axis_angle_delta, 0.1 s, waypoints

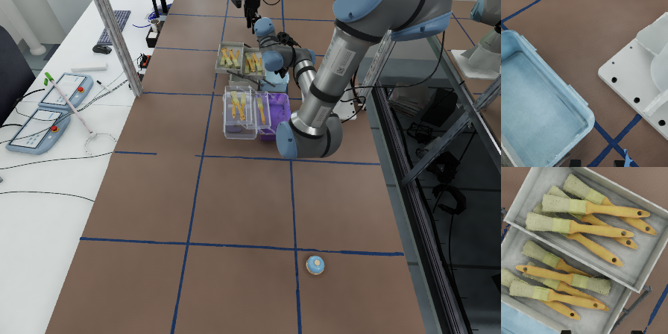R 400 -243 237, 0 0 -100, 46 -89 0, 56. L 256 -3 156, -31 -30 -90, -71 70 1, 33. Camera 380 1118 1009, 0 -56 -83, -100 -3 2

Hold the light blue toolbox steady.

right position: 0.0 0.0 0.0; rotation: 0.24 0.29 -0.92 0.2; gripper: 5.5
left position: -1.8 -2.6 -4.2; rotation: -0.43 -0.19 -0.88 1.9; gripper: 3.3
